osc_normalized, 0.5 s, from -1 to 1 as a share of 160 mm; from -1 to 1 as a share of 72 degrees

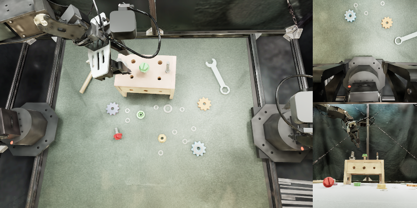R 2 -336 258, 1 20 -98, 100 0 1, 58. L 170 61 233, 8 -48 -87, 99 14 1, 48. Camera -58 -45 645, 25 5 -97, 2 -100 -5

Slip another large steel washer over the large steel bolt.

[0.000, 0.000, 0.000, 0.000, 0.000, 0.000, -0.98, -0.510, -0.502, -0.418, 0.056, 0.001, -0.097, -0.68]
